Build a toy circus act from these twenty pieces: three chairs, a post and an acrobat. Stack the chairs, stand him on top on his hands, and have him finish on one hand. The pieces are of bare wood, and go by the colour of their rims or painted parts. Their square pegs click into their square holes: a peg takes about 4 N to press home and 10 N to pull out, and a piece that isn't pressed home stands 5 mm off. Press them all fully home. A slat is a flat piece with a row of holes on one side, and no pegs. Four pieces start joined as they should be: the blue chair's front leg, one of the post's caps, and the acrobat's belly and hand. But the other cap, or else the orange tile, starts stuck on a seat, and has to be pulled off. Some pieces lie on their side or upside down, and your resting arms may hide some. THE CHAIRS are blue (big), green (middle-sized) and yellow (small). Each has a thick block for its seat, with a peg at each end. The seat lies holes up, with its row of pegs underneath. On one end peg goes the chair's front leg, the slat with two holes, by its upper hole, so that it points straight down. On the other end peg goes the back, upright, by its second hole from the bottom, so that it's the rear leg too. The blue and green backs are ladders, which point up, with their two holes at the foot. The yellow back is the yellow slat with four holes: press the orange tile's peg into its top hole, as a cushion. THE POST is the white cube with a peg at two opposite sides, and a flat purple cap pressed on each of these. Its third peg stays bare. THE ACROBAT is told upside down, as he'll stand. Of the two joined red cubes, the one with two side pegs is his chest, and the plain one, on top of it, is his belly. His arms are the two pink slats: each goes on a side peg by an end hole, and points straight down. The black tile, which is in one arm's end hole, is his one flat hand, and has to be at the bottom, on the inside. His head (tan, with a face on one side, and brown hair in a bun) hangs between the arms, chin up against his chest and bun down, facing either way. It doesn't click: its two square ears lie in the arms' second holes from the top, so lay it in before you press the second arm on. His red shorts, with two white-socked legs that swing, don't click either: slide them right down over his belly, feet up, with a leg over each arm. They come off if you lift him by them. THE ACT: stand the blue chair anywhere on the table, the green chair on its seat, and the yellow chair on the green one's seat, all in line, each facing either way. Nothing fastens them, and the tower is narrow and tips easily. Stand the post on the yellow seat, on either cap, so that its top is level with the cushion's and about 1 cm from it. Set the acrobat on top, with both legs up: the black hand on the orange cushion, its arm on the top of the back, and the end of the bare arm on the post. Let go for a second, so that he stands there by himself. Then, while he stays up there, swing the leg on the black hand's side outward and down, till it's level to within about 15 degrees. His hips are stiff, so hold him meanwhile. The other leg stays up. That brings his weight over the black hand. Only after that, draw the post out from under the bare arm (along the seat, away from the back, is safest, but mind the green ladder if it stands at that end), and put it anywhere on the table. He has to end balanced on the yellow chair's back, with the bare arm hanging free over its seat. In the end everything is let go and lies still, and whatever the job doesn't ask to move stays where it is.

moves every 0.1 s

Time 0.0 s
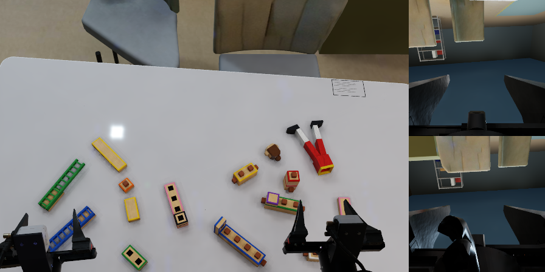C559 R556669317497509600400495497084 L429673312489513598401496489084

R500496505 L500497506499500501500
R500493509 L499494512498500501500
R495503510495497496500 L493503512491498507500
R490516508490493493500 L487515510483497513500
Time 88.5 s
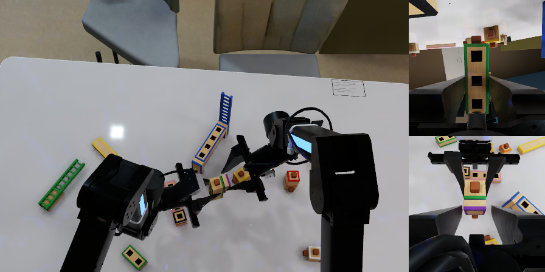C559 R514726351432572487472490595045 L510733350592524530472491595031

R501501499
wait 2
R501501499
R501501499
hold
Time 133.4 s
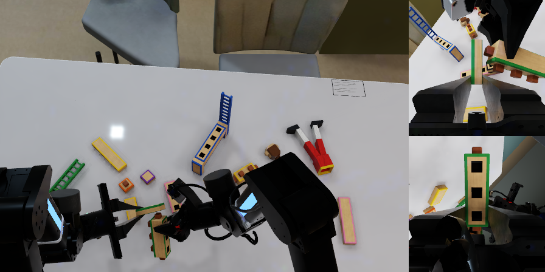C559 R473725321410543494472431434031 L464723330575549543525539411015

L501501494
L502497493
L503495494
L504495494
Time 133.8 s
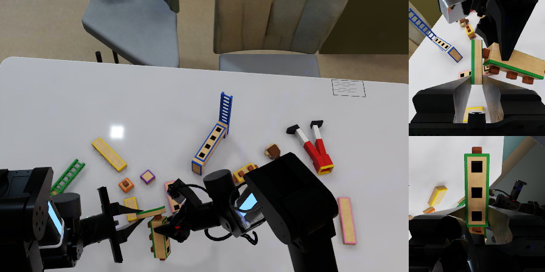C559 R473725321410543493472431434031 L465722328575549544526540412015

L503496497507502503490
L503495498513505504490
L503495499516507505490
L503496500517508505490
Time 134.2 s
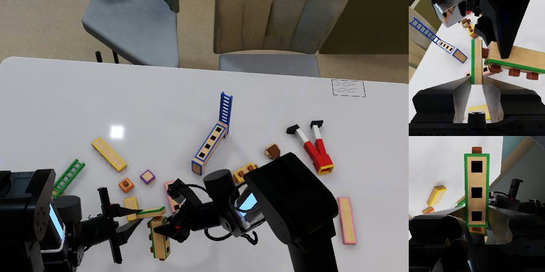C559 R473725321410542493472431434031 L465722328573549548521551417015

L503496500517508505490
L503497500517507505490
L502500499511505503490
L501503498505503502490
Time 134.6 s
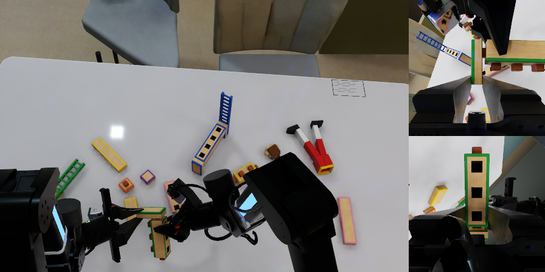C559 R473725321410543494471431433031 L465721329573544552511567426015

R499492508504501502490 L503509488498503500490
R497485516508501504490 L504515479493503500490
R496485515507501504490 L503514479492499500490
R496486513507500504490 L503511482492496499490
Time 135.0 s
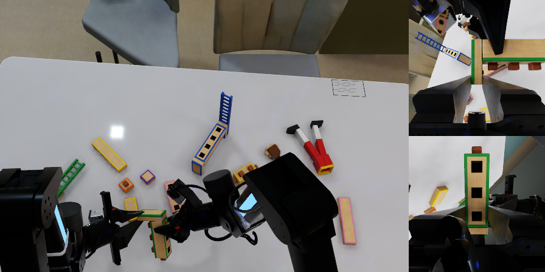C559 R473725321410544494471432433031 L465723327573544553512567427015

R496485514507500504490 L502508485490498501490
R496485515507501505490 L502507486488501504490
R496486515507502504490 L502508487490505504490
R496488513507501503490 L503510487493509503490
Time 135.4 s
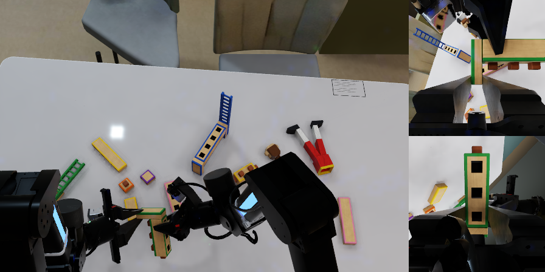C559 R473724322410543495471431433031 L465722329571548552510566425015

R497490510506500503490 L504511485496510499490
R497491507505500503490 L505511483499510497490
R497492505504499503490 L505512482500507495490
R497491503503499503490 L506511481500504493490
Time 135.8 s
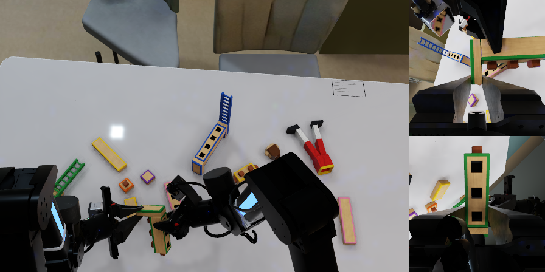C559 R473724324410544497470434431031 L465722330576541550508571430016

R498491502501499504490 L505511480496499495490
R498491502500499504490 L505511479491496496490
R498492502500499503490 L505511480488499501490
R498493502 L505512481486502504490
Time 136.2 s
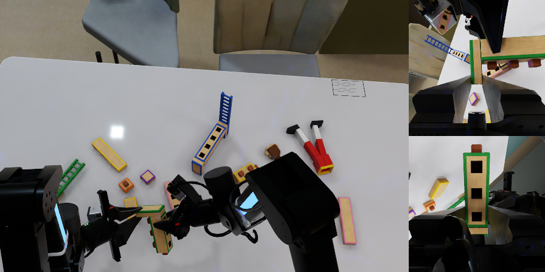C559 R473723324409542497472434430031 L464721330574539555513572431016

R498497498499500501490 L504510485488503504490
R499502494497499500490 L504510487491503502490
R500506492497499499490 L503510488492502501490
R501507490496498498490 L503509489493502501490
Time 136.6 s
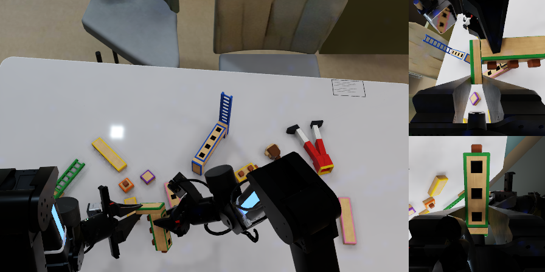C559 R473722325409541497472433431031 L464720331574541553511571430016

R501509489496498498490 L502507491494501501490
R501511486495498497490 L502506493495501501490
R502512485494498497490 L502505494496501501490
R502514483493498496490 L502505495496501501490
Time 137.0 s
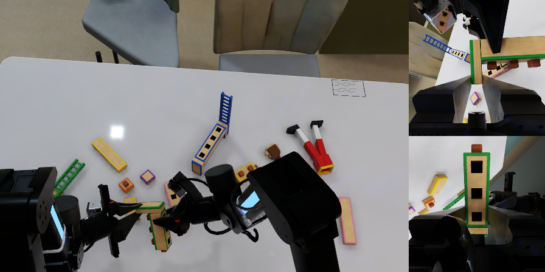C559 R473722325409540498472433431031 L464719331573542553511570430016

R502513483494497496490 L502505494496501500490
R502514483494497496490 L502506493496501500490
R502514483494497496490 L502505493496501500490
R502514483494497496490 L502505493496501500490
R502514482494497496490 L502506492496501500490
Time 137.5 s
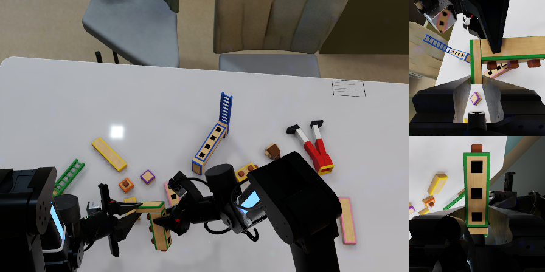C559 R473722325409540497472433431031 L464719331574542553511570429016

R502514482494497496490 L503506492496501500490
R502512485495498497490 L502504494
R501510489496498498490 L501502497
R501507492497499498490
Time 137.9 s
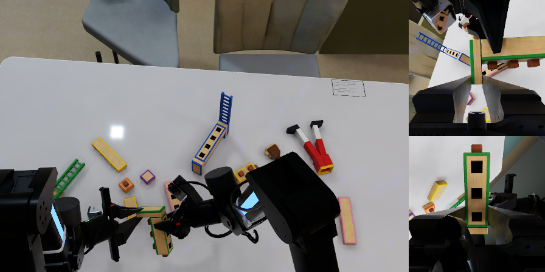C559 R473723323409541495472431433031 L465721329574545551510566426015

R501506494498499498490
R501505495 L501498502
R500504496 L501498502
R500503496 L500497503
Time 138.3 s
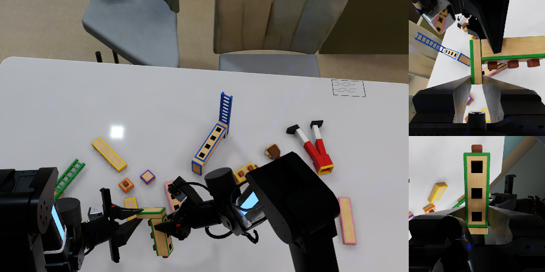C559 R473724322409542494472431433031 L465722328574545550510566426015

R500503497 L500497503
R500502497 L501497502
R500502498 L500497503
R500502498 L500497503
R500502498 L501497502
R500501498 L500497502
R500501498 L500498501
R500501498 L500498501
L500498501
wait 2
